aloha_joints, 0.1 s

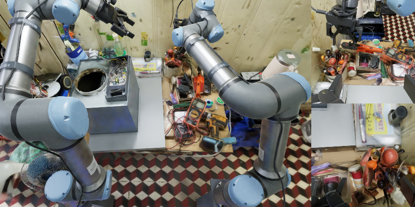R joints -66 -120 -61 -73 102 -64, 736 -133 303, 16 30 -94, 99 -3 16, 78. L joints -85 -105 -60 -105 40 89, 611 93 507, 7 -77 -64, -100 -8 -1, 87. Camera -108 -33 999, 55 3 -84, 3 -100 -1
[-1.483, -1.826, -1.053, -1.825, 0.695, 1.549, 0.99, -1.144, -2.087, -1.069, -1.271, 1.784, -1.125, 0.89]

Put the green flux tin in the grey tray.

[-1.483, -1.826, -1.053, -1.825, 0.695, 1.549, 1.00, -1.151, -2.083, -1.089, -1.257, 1.783, -1.136, 0.89]
